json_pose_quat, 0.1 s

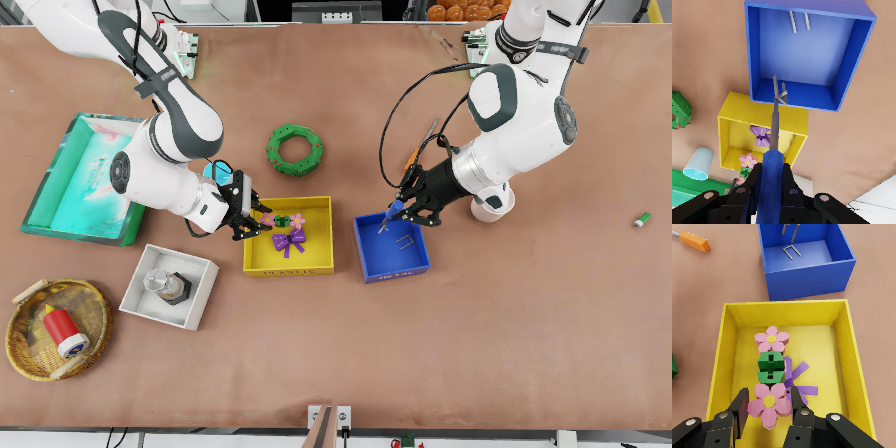R 541 -147 142, -5 57 -82, 100 6 -2, 40. L 560 148 254, 9 -58 -81, 96 26 -7, 20. Camera 860 33 1039, -32 -1 -95, 0 100 -1
{"right": {"position": [0.541, -0.147, 0.142], "rotation": [0.222, -0.658, -0.692, -0.198], "gripper": 0.040}, "left": {"position": [0.560, 0.148, 0.254], "rotation": [0.222, 0.568, 0.763, -0.214], "gripper": 0.020}}

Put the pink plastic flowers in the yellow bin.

{"right": {"position": [0.560, -0.133, 0.094], "rotation": [0.222, -0.667, -0.681, -0.203], "gripper": 0.007}, "left": {"position": [0.575, 0.157, 0.244], "rotation": [0.240, 0.549, 0.749, -0.283], "gripper": 0.000}}
